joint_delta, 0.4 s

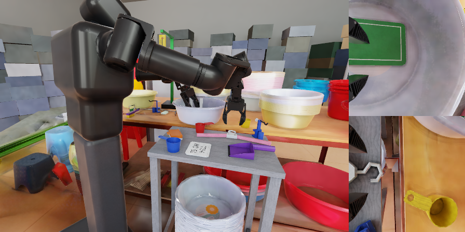R joints -69 -38 54 -74 -40 87 27, 579 -303 61, 23 13 -96, 46 -89 -1, 63. L joints -76 16 -76 -73 5 46 -56, 607 -17 83, 25 -35 -90, -96 0 -26, 51. Camera -275 -706 360, 68 68 -28, 71 -71 0

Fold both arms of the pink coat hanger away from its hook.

R492510510517505495505499 L500500500500500500500501
